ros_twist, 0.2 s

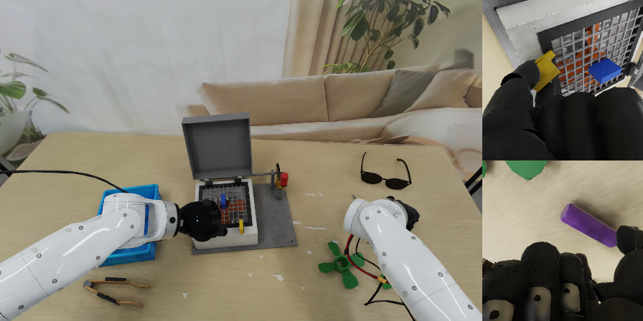R 463 -379 45, 29 8 -95, -28 96 0, 39, tips -23 -106 223, -16 -165 199, -1 -115 125, 6 -114 112, 16 -123 108. L 409 98 94, 0 -1 -100, 49 -87 0, 7, tips 4 137 204, 8 146 184, 0 121 121, 2 119 99, 18 123 95. Camera 87 -23 721, 68 5 -74, 1 -100 -5

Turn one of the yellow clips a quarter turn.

right_twist: {linear: {x: 0.000, y: 0.000, z: 0.000}, angular: {x: 0.00, y: 0.00, z: 0.00}}
right_gripper: {position: 0.042}
right_thumb: {thumb_x: 0.000, thumb_y: 0.000, thumb_z: 0.000}
right_index: {index_x: 0.000, index_y: 0.000, index_z: 0.000}
right_middle: {middle_x: 0.000, middle_y: 0.000, middle_z: 0.000}
right_ring: {ring_x: 0.000, ring_y: 0.000, ring_z: 0.000}
right_little: {little_x: 0.000, little_y: 0.000, little_z: 0.000}
left_twist: {linear: {x: 0.007, y: -0.009, z: 0.000}, angular: {x: -0.01, y: 0.02, z: 1.21}}
left_gripper: {position: 0.000}
left_thumb: {thumb_x: 0.000, thumb_y: 0.000, thumb_z: 0.000}
left_index: {index_x: 0.000, index_y: 0.000, index_z: 0.000}
left_middle: {middle_x: 0.000, middle_y: 0.000, middle_z: 0.000}
left_ring: {ring_x: 0.000, ring_y: 0.000, ring_z: 0.000}
left_little: {little_x: 0.000, little_y: 0.000, little_z: 0.000}
